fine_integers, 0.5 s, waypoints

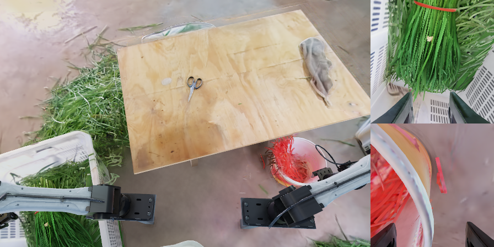R 175 -548 170, 15 7 -99, -92 -35 -16, 62. L -51 669 388, 0 -1 -100, 67 -75 1, 33. Camera -87 3 1220, 47 6 -88, 4 -100 -4
17531,-54809,16969,-24646,17035,-1248,6172,-5054,66882,38760,29214,11136,-31,3331

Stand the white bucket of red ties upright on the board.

17575,-54233,12880,-24679,17019,-1282,5765,-5046,66886,38765,29216,11135,-32,3380
